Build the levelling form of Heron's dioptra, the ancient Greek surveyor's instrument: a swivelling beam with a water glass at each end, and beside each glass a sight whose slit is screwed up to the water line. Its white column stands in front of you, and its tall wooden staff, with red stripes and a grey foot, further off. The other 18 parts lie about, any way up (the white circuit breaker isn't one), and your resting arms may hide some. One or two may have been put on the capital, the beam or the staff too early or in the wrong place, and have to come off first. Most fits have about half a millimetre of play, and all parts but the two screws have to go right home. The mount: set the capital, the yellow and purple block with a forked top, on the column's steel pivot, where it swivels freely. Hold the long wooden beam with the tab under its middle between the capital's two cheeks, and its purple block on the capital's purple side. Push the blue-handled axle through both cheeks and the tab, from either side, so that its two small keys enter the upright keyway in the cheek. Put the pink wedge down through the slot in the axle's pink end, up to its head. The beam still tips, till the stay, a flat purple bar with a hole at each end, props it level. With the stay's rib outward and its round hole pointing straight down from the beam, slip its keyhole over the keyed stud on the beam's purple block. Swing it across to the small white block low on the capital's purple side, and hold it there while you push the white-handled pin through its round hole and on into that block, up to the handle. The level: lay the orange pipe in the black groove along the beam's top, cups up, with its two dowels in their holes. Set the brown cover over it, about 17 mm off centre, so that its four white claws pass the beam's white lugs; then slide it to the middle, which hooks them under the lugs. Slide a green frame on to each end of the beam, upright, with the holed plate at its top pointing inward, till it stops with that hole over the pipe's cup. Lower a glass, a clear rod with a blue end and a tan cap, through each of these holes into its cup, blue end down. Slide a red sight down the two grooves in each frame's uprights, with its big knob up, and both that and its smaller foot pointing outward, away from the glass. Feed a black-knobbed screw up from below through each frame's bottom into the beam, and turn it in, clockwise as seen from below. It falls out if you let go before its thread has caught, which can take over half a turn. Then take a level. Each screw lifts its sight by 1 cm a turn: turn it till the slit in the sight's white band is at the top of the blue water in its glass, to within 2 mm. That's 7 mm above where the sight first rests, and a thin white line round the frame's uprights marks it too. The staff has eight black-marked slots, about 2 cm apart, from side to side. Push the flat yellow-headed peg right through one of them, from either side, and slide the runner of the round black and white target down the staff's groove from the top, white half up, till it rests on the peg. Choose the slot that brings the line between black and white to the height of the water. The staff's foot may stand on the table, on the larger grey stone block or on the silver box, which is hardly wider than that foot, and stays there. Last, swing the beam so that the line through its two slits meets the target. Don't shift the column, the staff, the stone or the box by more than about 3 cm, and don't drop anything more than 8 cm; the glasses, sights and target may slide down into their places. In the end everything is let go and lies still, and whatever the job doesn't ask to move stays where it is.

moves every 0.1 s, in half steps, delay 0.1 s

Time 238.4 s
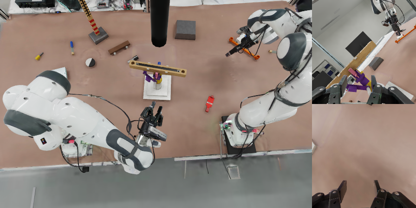C573 R624761420454588492569541559055e632625337 L502721320533504594566570474048e409628293

R657552580509480452500 L498496502
R657552578509480454500e505542572 L498496502
R657552578509478452500e507544575 L498496502
R648550572509480456500 L498496502
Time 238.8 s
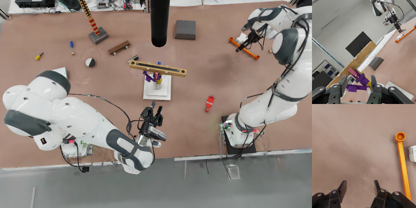C573 R646765433477597497571519568055e631628344 L502721320533504594566570474048e409628293

R634548565507482460500 L498496502
R603544549502484470500
R580538533499486478500
R555532518497490486500
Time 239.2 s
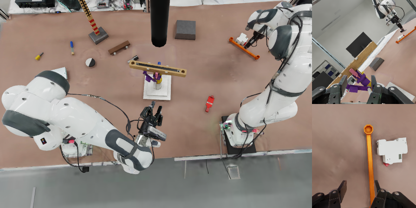C573 R663768443494600503568502573055e632632351 L501720320533503594567570474048e409628292

R540528505495492490500
R530524496494492494500 L502504500
R526524494494494494500 L502504498
R524524494494494496500 L502504498
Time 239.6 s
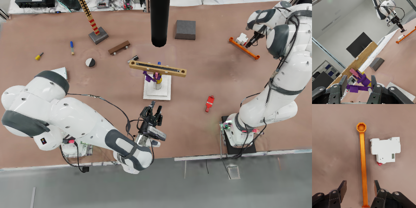C573 R665769445497600504568499574055e632634353 L501720320533503594567570475048e409628292

R525524492494494496500 L502504498
R522522493494494496500 L502504498
R516516497496494498500
R506510500
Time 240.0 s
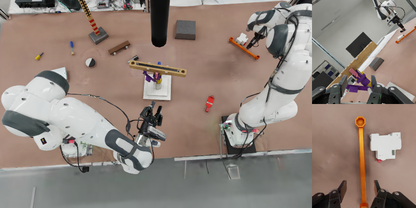C573 R668771444500600502566499575055e632635354 L501720320533503594566570474048e409628292

hold
R494498502
R494494500
R494494498
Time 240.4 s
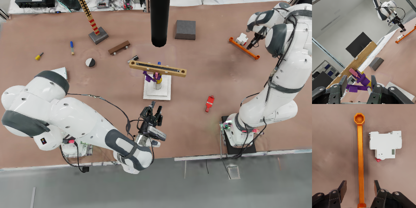C573 R669772445500600501565499576055e632636356 L501720320533503594566570474048e409628292

R496496496
R498496496
R498496496
R496496496
R496496496
R496496496
R496496496
R496496496
R494498500
R490502503
R483510509500502498500
R477520517
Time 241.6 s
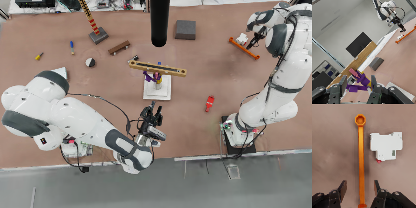C573 R668772445500600501565500576055e632636356 L501720320533503594566570474048e409628292

R475530520500506496500
R477542523500506496500
R486552523502506494500
R494560524502506494500
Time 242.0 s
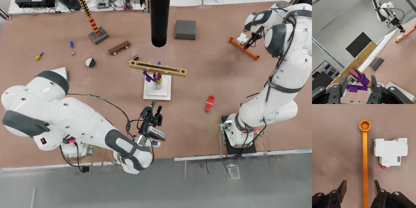C573 R664774445499600500564501577055e632637356 L501720320534503594566570474048e409628292

R501562522502508494500
R503560522502508496500
R505552522504508496500
R504546524504508498500
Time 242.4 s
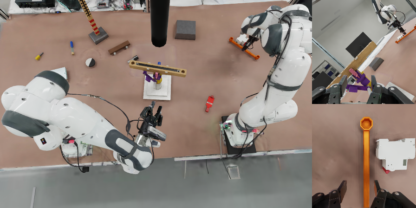C573 R663779446500600499564500577055e631639359 L501720320534503594566570474048e409628292

R505538522504508498500
R503530522504508500500
R503526522504508500500
R503522520506506500500
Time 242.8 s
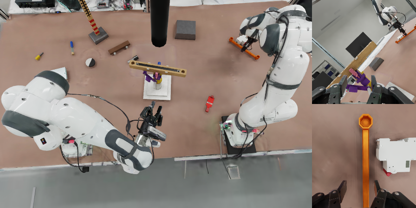C573 R663782446501600499564500577055e631641361 L501720320534503594566570474048e409628292

R503522518506506498500
R503522518504506498500
R503522516504506500500
R503520514504506500500
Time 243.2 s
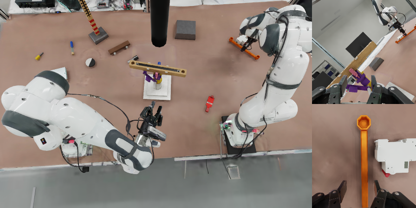C573 R663783447501600500565499576055e631642362 L501720320534503594566570474048e409628292

R503514512
R501508508
hold
R498496502
